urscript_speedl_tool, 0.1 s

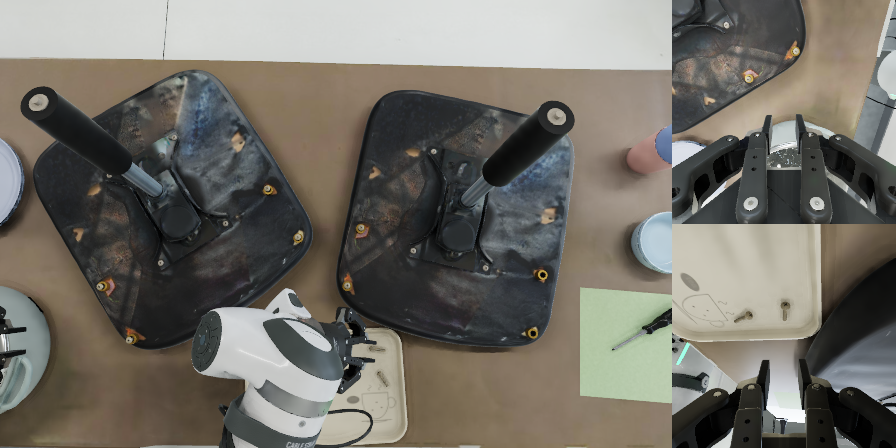R 68 780 -105, 62 77 -14, 13 8 99, 27. L -425 601 -68, 1 100 0, 6 0 -100, 26. Camera 874, 1 99 15, 100 -1 0

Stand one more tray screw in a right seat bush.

speedl(in_tool([0.050, -0.014, 0.054, -0.02, -0.03, 0.00]), a=5) # right
rq_move(178) # right
speedl(in_tool([0.000, 0.000, 0.000, 0.00, 0.00, 0.00]), a=5) # left
rq_move(180) # left
